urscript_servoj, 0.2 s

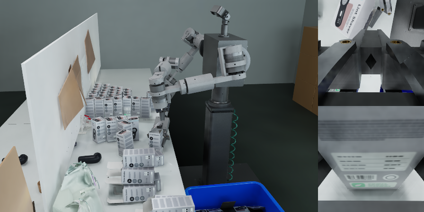R joints 125 -80 -145 -73 50 24 -14, 352 75 52, 29 79 -53, 94 -35 -1, 69. L joints 10 71 -12 -111 -80 83 -25, 320 115 253, -3 -16 -99, -99 -11 5, 0. Camera 502 1778 935, -9 -94 -34, -100 10 0
servoj([2.1798, -1.4002, -2.5243, -1.2726, 0.8676, 0.4130, -0.2460]) # right
rq_move(18) # right
servoj([0.1734, 1.2428, -0.2017, -1.9332, -1.3948, 1.4548, -0.4313]) # left
rq_move(255) # left

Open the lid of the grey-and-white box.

rq_move(31) # right
servoj([0.0488, 1.2995, -0.0160, -1.9261, -1.4538, 1.3333, -0.3062]) # left
